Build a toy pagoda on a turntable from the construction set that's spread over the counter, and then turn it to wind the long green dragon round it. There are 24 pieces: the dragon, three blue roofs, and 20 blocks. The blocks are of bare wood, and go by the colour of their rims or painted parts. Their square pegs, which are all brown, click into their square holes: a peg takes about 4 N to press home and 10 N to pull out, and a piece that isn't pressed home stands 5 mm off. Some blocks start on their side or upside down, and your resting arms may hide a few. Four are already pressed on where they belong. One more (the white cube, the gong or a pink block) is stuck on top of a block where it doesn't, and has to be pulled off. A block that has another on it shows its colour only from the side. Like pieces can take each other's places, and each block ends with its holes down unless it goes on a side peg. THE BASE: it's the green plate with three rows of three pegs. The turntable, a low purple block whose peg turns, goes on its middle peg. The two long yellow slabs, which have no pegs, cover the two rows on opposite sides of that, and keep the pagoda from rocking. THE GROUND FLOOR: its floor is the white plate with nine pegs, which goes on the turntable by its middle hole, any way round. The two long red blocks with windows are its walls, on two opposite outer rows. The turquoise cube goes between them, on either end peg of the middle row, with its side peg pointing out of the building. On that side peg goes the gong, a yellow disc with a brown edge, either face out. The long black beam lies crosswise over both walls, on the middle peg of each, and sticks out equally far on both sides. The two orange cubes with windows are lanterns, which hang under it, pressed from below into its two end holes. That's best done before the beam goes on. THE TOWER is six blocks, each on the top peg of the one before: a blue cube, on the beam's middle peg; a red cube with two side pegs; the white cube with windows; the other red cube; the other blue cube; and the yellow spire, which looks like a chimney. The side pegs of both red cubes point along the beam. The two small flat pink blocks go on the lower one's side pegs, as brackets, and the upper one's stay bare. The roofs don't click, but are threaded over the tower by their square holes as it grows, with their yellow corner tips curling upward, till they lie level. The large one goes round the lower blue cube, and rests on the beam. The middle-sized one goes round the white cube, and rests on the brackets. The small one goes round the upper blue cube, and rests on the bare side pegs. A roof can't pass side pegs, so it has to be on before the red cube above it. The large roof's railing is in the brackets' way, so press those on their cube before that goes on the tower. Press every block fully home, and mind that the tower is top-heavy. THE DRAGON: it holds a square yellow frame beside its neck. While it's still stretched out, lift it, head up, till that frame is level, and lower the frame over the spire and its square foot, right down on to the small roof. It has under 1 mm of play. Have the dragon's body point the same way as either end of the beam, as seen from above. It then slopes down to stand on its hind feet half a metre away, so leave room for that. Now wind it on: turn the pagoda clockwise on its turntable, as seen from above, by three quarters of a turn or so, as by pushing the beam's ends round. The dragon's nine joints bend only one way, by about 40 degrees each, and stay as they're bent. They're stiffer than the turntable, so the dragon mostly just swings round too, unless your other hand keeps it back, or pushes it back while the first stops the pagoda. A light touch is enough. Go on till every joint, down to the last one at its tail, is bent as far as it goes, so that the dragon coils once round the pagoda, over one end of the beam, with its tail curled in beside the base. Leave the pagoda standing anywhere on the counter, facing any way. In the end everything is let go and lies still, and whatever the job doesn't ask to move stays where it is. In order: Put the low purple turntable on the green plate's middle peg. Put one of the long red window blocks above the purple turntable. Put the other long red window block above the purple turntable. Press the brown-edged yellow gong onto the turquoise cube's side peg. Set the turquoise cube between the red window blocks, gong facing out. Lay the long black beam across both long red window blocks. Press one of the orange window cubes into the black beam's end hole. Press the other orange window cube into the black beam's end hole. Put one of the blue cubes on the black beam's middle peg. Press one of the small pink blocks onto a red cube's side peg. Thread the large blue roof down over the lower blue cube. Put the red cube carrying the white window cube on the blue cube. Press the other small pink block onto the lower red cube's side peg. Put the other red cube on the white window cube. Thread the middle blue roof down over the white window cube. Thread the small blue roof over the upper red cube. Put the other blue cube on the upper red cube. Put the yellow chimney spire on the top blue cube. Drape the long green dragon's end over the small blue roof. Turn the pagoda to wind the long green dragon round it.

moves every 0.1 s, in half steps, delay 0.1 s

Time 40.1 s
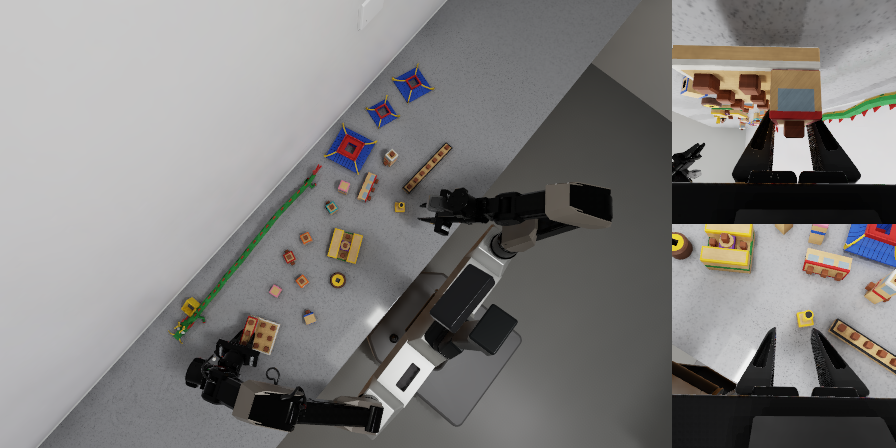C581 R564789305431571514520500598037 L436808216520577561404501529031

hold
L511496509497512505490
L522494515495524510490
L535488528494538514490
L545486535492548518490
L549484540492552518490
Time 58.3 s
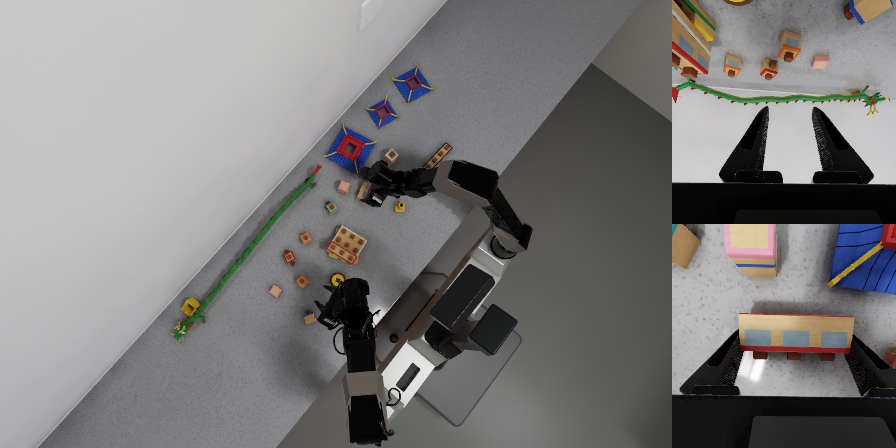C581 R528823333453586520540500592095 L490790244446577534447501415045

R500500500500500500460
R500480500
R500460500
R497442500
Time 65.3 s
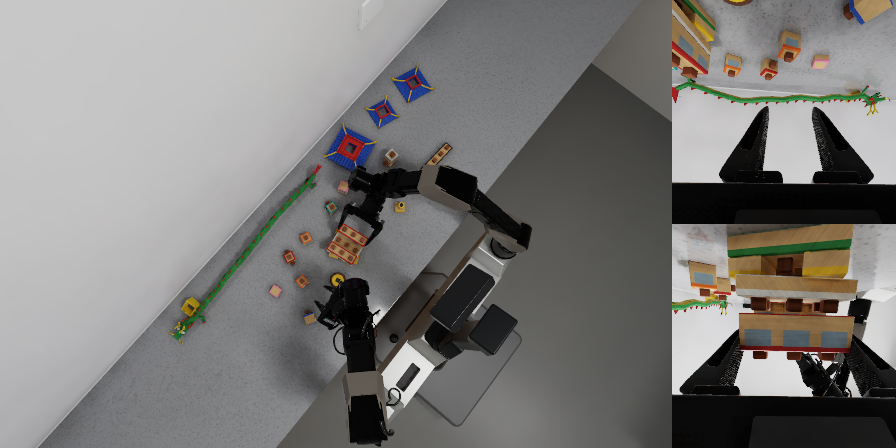C581 R514806288453547425585500447095 L490790244446577534447501415045

R506506498
R504506499
R500504500
R500504500
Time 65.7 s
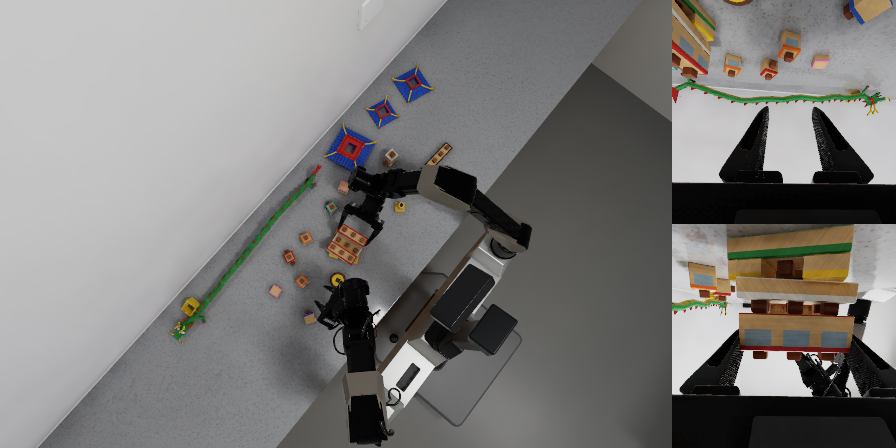C581 R514806288453546425585501447095 L490790244446577534447501415045

R501506499
R503506500
R503506500
R500504500
R500504500
R501504499
R503506500
R503506500
R501506499
R501504499
R501504499
R501504501
R501506504
R502506506
R504506502
R503506497
R501504499
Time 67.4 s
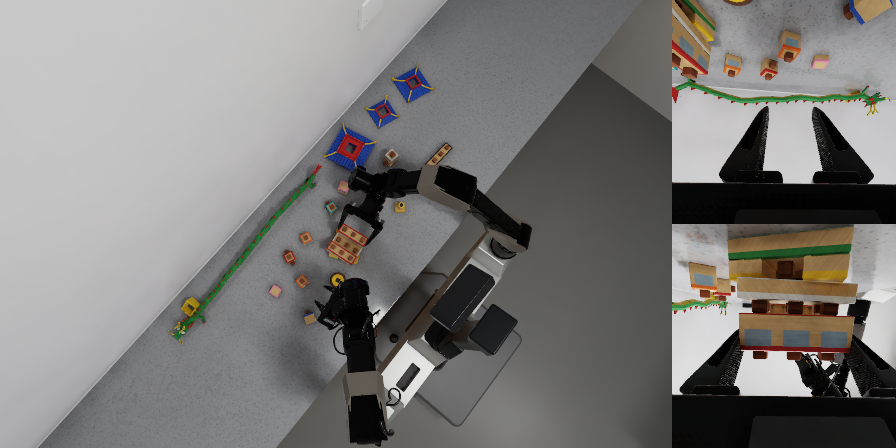C581 R514806288453546425585501447095 L490790244446577534447501415045

R501504501
R501506501
R500506500
R501504499
R503504500
R503506500
R501506499
R501504499
R501504499
R501504501
R501506501
R501506499
R501504499
R503504500
R500506503
R498506504
R503506500
R506506498
R504504499
R501504501
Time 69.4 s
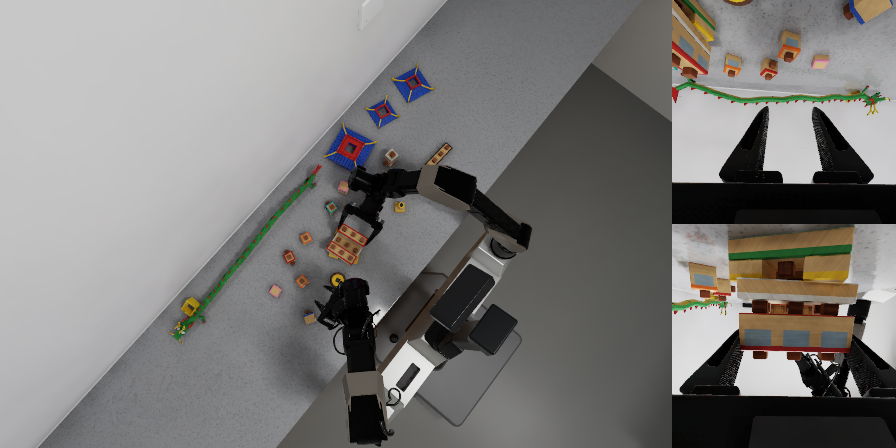C581 R514806288453546425585501447095 L490790244446577534447501415045

R501504501
R500506500
R503506500
R503506500
R501506501
R500504500
R500504500
R503506500
R503506500
R503506500
R500504500
R500504500
R501506501
R503496500
R501486499
R501486499501502499490
R497486500504502499490
R499492501
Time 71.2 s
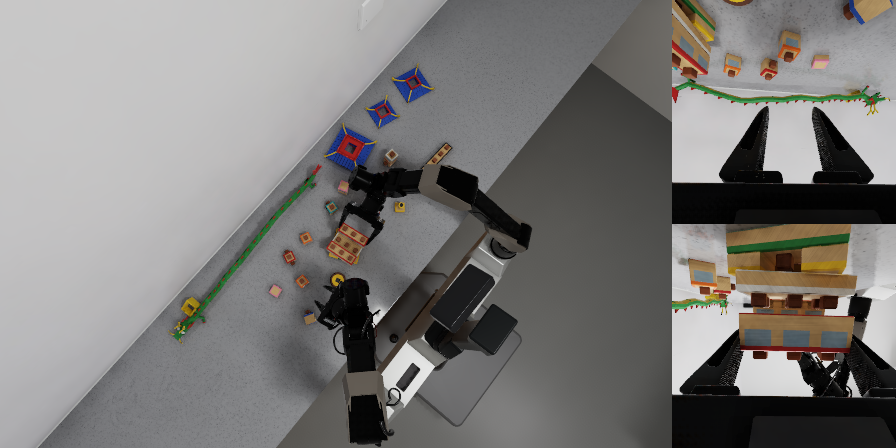C581 R514804289452547426584501446095 L490790244446577534447501415045

hold
hold
R501504499
R501504499
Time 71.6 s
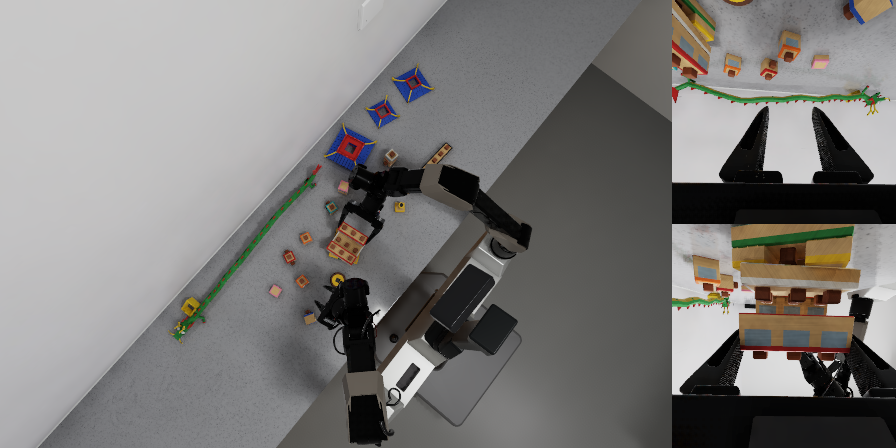C581 R514804289452548426584501446095 L490790244446577534447501415045

R501504499
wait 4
R502508496499502499490
R503514492497504500490
R505510493
R504504496
hold
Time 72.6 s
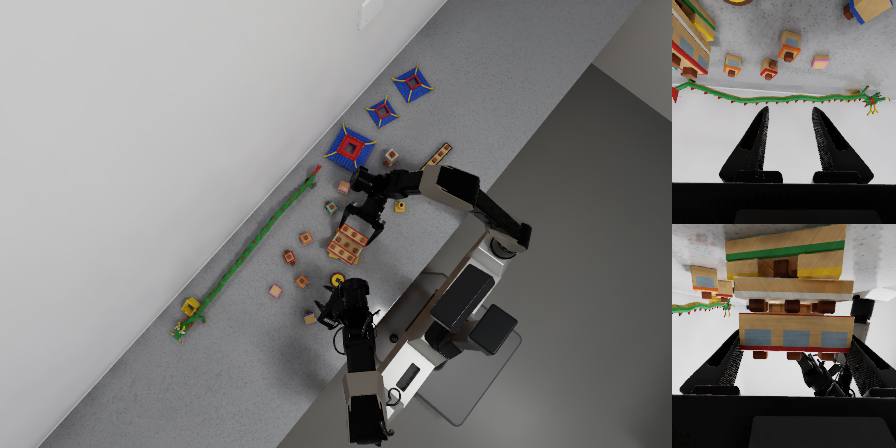C581 R515806288452547426583499445095 L490790244446577534447501415045

R499496501
R497496500
hold
R497502503
R496506504
R494506505
R494506505
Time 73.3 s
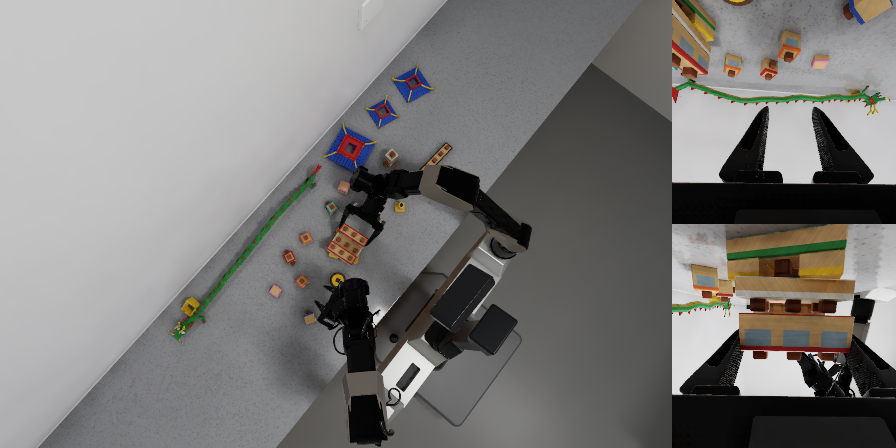C581 R514806288452547426583500445095 L490790244446577534447501415045

R499502501
R504502499
R503500500
hold
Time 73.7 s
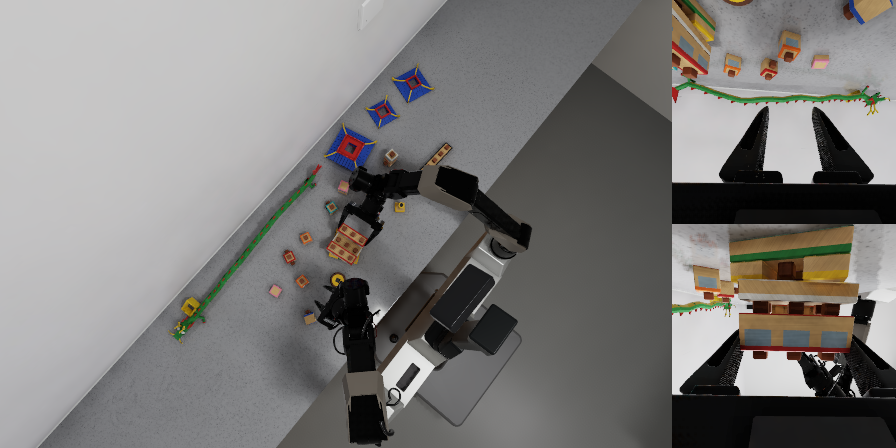C581 R514807288451547426583500445095 L490790244446577534447501415045

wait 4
R500502503
R501504504
R503504500
R503504495
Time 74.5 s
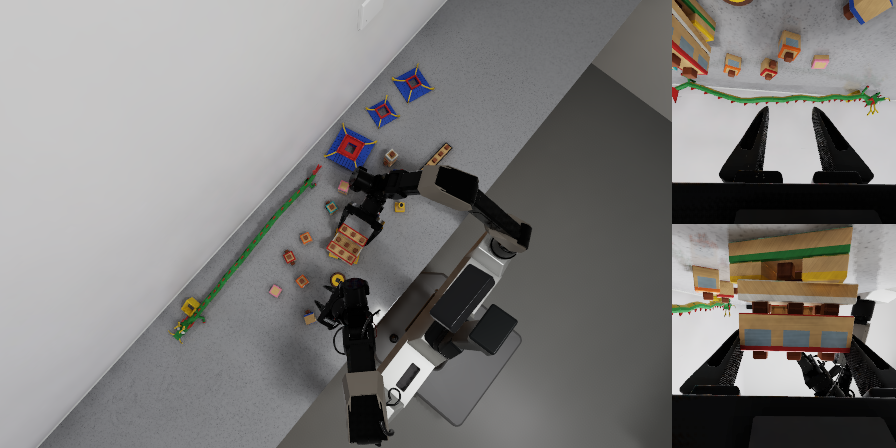C581 R514807288451547426583500445095 L490790244446577534447501415045

R502502496
R500502500
hold
hold
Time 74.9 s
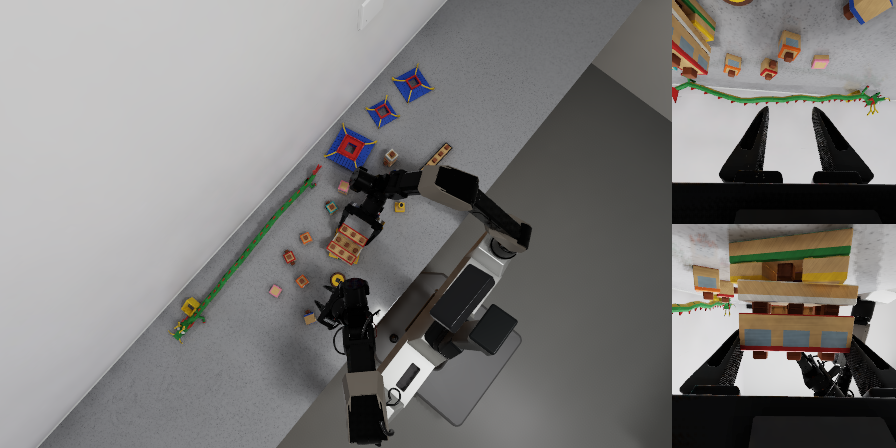C581 R514807288451547426584501445095 L490790244446577534447501415045

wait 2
R500504503
R500504506
R503504500
R505504493
R502502496
R503500500
R501500501
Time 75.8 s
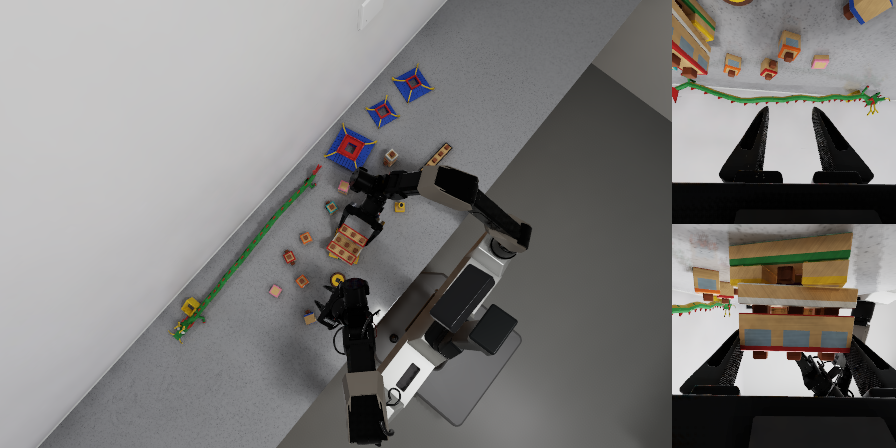C581 R514807288451547427583501445095 L490790244446577534447501415045

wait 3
R504514502500500494490
R507528502502502490490
R511540501502502487490
R513548502502502485490
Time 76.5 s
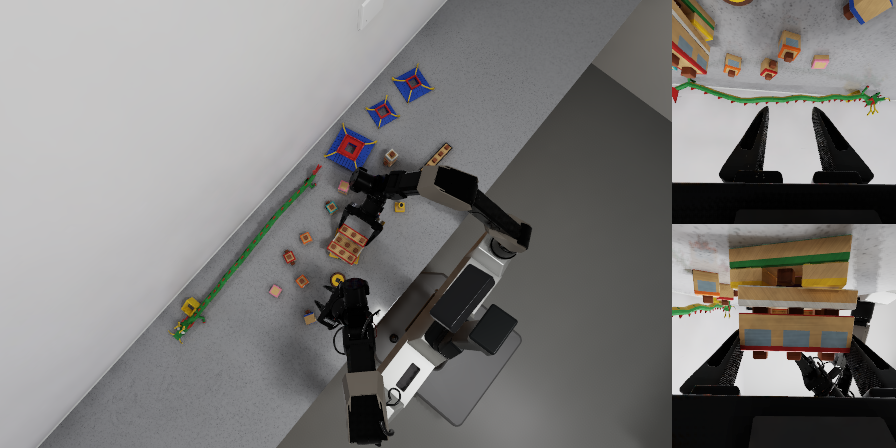C581 R514808288452548427583500445095 L490790244446577534447501415045

R515562502504502480490
R518574502504502478490
R518572502504504478490
R520570501505504479490
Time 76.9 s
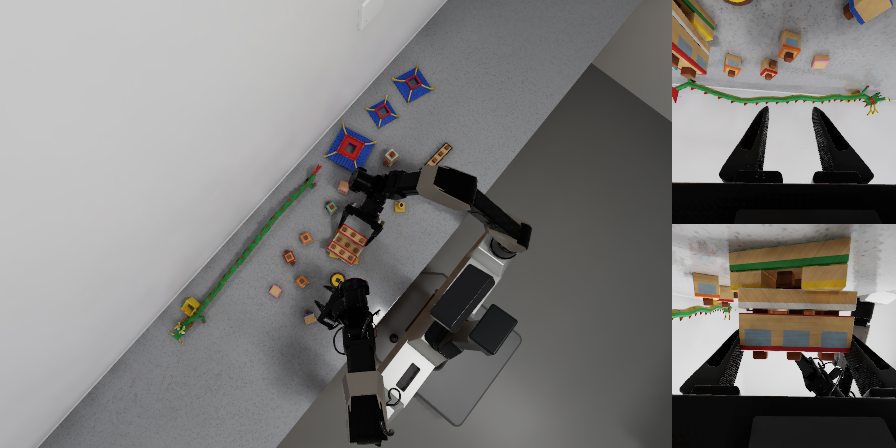C581 R514809288452548427583499445095 L490790244446577534447501415045

R520566501504502480490
R520562501504502480490
R508524500500500492490
R497488497498498504490
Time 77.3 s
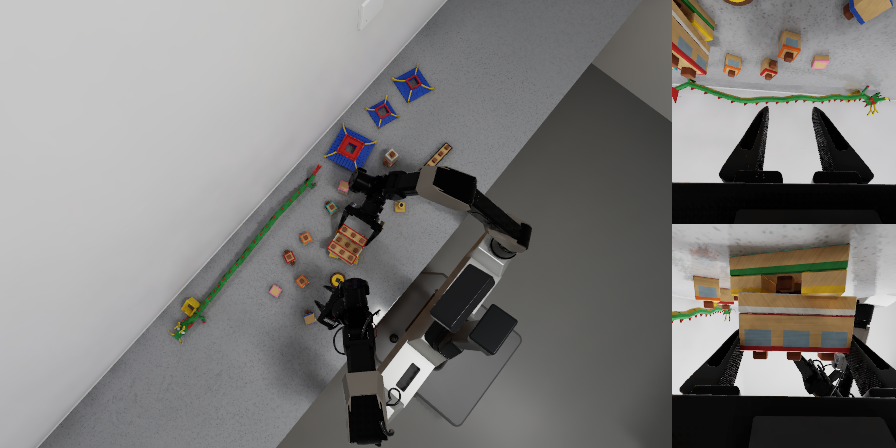C581 R514809288452549427583499445095 L490790244446577534447501415045

R497490497
R499494499
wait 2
R503500497500508500490 L503504500505494490531
R503500497500516500490 L504510502507486481531
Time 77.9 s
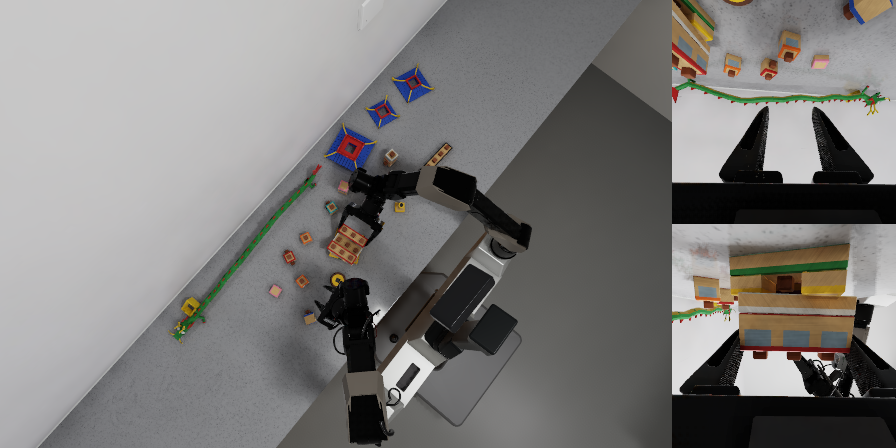C581 R514809288451548427582499443095 L491790244447578535448503414057

R506500498501520499490 L500506500503490489518
R506500500503520500490 L496500501
R504500499501512501514
R504500499501504501505
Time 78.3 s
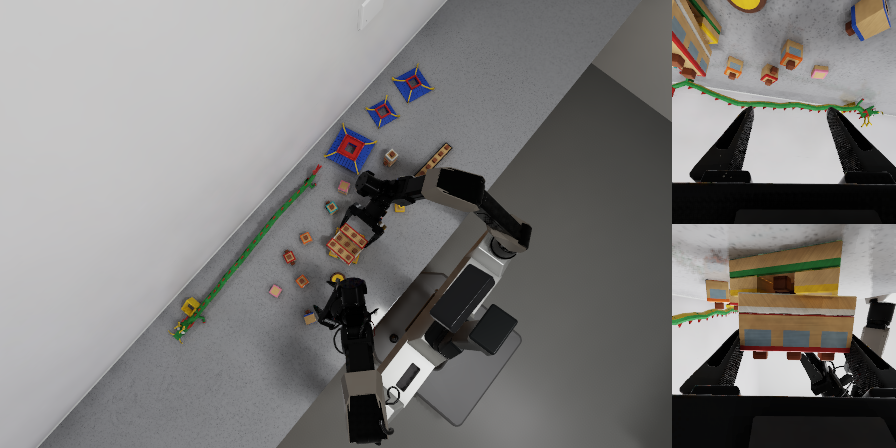C581 R515809288443549434575499434096 L491791244450580533452507412075

hold
hold
hold
hold
